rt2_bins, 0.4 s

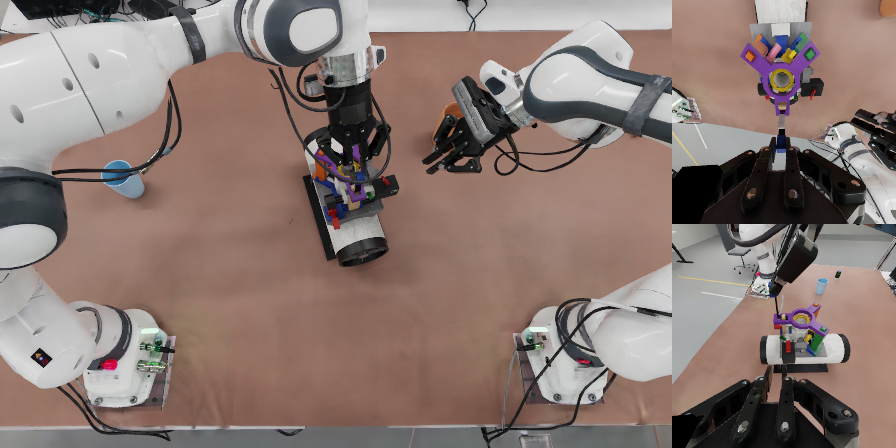R 311 -181 320, -18 62 -77, 96 28 0, 17. L 264 -29 378, -48 -14 -87, 28 -96 0, 15. Camera -87 14 1038, 35 0 -94, -1 -100 0

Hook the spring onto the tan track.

0 128 128 128 128 128 128 205 128 128 123 129 127 130 254
